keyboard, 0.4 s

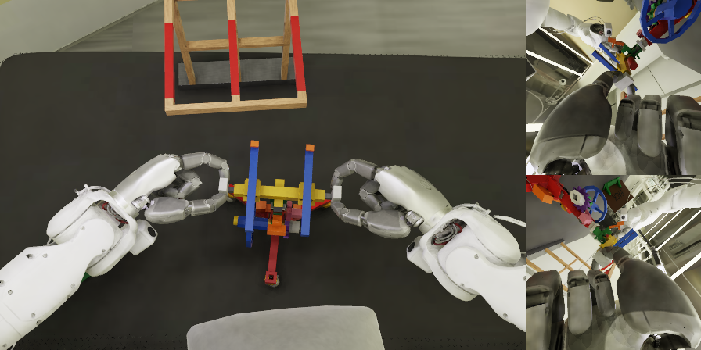R 112 783 231, -86 50 6, -8 -2 -100, 17, tips -46 -78 195, -44 -102 195, -28 -73 100, -8 -77 94, 10 -85 84. L -61 784 244, 96 26 -9, 9 2 100, 18, tips -46 79 192, -46 106 190, -28 77 99, -7 79 94, 11 85 83. Camera 1015, 0 95 32, 100 0 0

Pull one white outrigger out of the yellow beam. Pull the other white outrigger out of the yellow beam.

R> d6 x17 L> a6 w1 x18
